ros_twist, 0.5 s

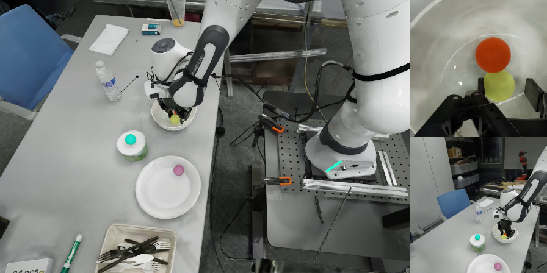R 544 -137 -13, -1 3 -100, -91 42 2, 53. Camera 378 403 776, 5 -51 -86, -100 -9 0

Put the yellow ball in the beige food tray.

twist: {linear: {x: 0.000, y: 0.000, z: 0.001}, angular: {x: 0.00, y: 0.00, z: 0.00}}
gripper: {position: 0.054}
